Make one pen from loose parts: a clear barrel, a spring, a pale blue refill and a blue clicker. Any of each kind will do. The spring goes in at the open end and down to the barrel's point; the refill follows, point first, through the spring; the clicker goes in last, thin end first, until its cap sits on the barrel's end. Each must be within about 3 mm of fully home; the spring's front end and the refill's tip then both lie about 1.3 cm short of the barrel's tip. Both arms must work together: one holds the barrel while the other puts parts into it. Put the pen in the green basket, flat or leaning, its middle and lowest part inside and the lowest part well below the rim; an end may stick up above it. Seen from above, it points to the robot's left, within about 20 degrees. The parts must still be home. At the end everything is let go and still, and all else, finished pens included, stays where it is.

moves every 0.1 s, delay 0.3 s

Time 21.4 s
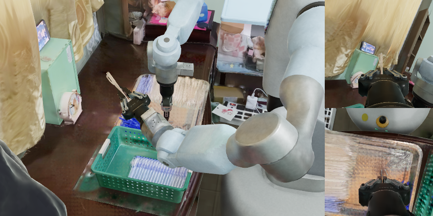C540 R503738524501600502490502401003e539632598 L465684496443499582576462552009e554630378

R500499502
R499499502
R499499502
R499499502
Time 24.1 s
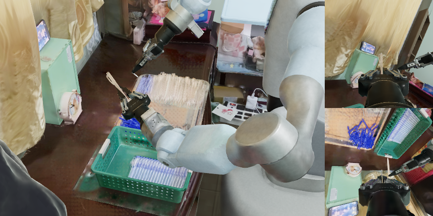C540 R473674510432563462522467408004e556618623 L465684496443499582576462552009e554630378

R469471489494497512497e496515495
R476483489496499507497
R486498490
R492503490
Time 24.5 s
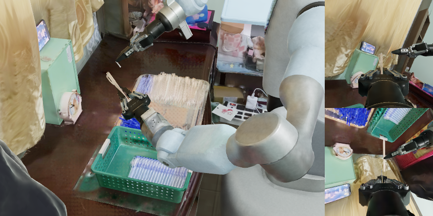C540 R461661506423542452534464413004e557622624 L465684496443499582576462552009e554630378

R493502492
R494502493
R495502494
R495502494
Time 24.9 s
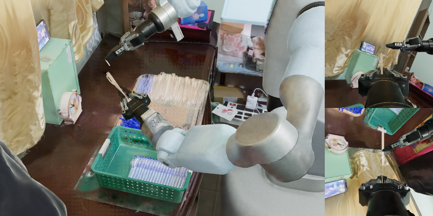C540 R456659502422538451536463414004e554624621 L465684496443499582576462552009e554630378

R495501494
R496501494
R498501496
R500501497
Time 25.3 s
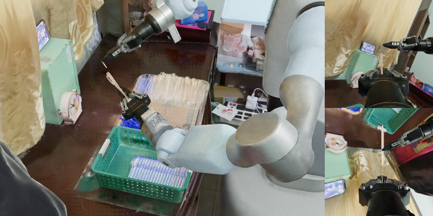C540 R453659501421538451536463414004e552624619 L465684496443499582576462552009e554630378

R500500498
R501500497
R501500498
hold
hold
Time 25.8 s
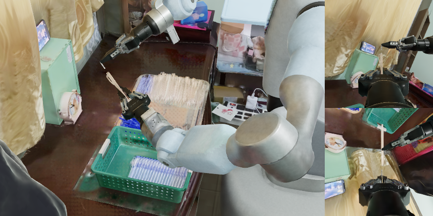C540 R453660500421538451536463414004e551624618 L465684496443499582576462552009e554630378

hold
R501501499
R501501499
R502503499
R503504499
R503505499
R503504499
R502504500
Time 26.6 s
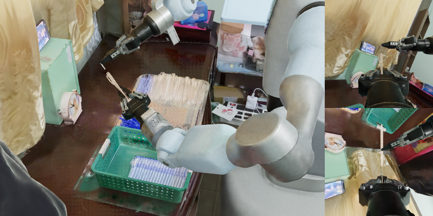C540 R453660499421537451536463414004e551625618 L465684496443499582576462552009e554630378

R502504500
R503504500
R503504500
R503505500
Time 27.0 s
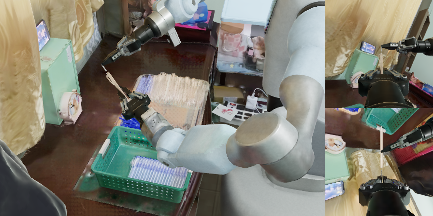C540 R454661499422537451536463414004e551626618 L465684496443499582576462552009e554630378

R503506500
R503506500
R504507500
R503505500
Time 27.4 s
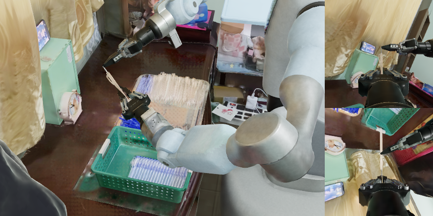C540 R454663499422537451536463414004e552626618 L465684496443499582576462552009e554630378

R502503500
hold
hold
R501500501500500500514
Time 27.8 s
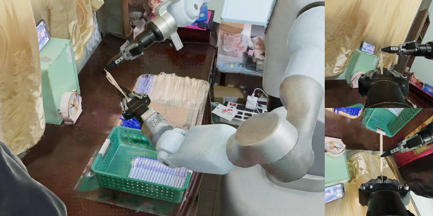C540 R455664498422538451536463414004e552627618 L465684496443499582576462552009e554630378

R500500501500500500511
R500500501500500500508
hold
hold
hold
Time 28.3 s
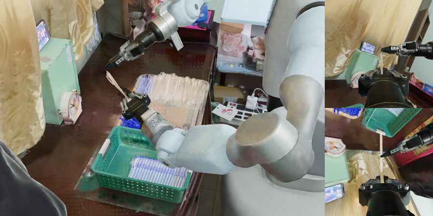C540 R456665498422538451536463414012e552627618 L465684496443499582576462552009e554630378

hold
R508495507
R516490514
R521490521499504497500
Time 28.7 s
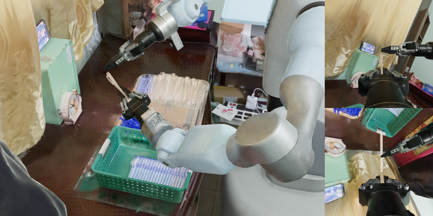C540 R456665499422538451536463414013e552627618 L465684496443499582576462552009e554630378

R522492525497507495500
R517494517497505496500
R514501520497508494500
R514506525495513491500
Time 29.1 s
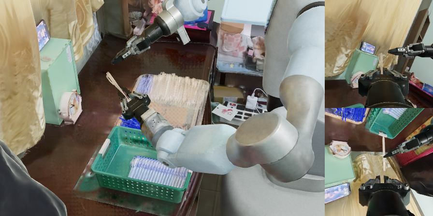C540 R462663506421540454531461413013e557626623 L465684496443499582576462552009e554630378

R514511528494515489500e511513506
R513514526495514489500e509515504
R510517526495515489500
R508518527494515489500
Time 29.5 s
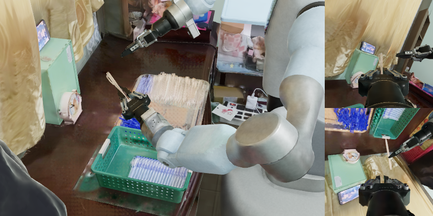C540 R467664517419546464513454412013e562626627 L465684496443499582576462552009e554630378

R507518526494514489500
R506519528495515489500
R506519527495515490500
R505520528495515490500e506512501
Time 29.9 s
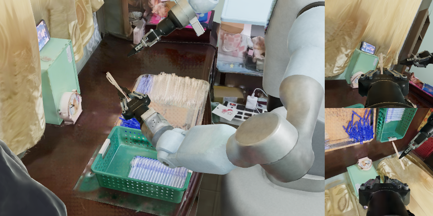C540 R472672529421557478485447416013e565631628 L465684496443499582576462552009e554630378

R505521529495516489500e506511501
R505520529494516489500
R505519529494516489500
R505520530495516489500
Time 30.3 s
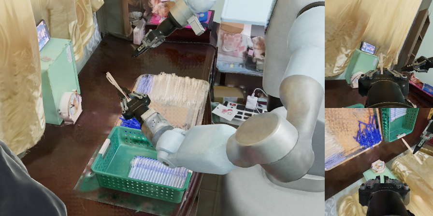C540 R475681540427568490459446426013e567634629 L465684496443499582576462552009e554630378

R505520529495515489500
R505520529495515489500
R505520530495516489500
R505521529494516489500
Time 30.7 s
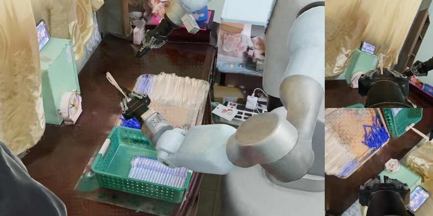C540 R478689551438579500436449442013e569636629 L465684496443499582576462552009e554630378

R505521530494516489500
R505521530495516489500
R505522529495516489500
R505523528495516489500
